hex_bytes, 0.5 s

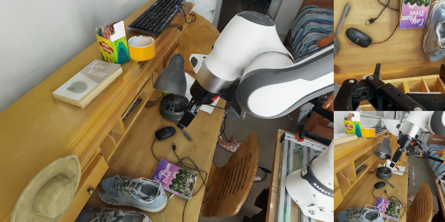R 57 463 392, -34 94 5, -41 -10 -91, 85. Camera 776, 0 74 68, 100 0 0

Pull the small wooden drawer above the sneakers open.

766A9F98C76B7568205F6
